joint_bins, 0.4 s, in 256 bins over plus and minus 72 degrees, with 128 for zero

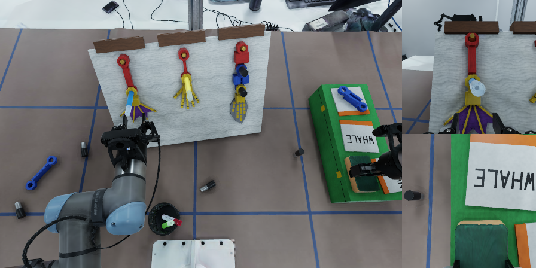R joints 43 -110 121 -65 118 56, 312 -522 122, -1 0 -100, 2 -100 0, 57. L joints -11 -113 -109 -92 -29 -91, 472 170 191, 92 12 -37, 14 -99 1, 51. Camera 199 -14 797, 34 -2 -94, -1 -100 2

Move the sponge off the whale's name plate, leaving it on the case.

128 128 128 128 128 128 239 126 128 130 124 127 131 148
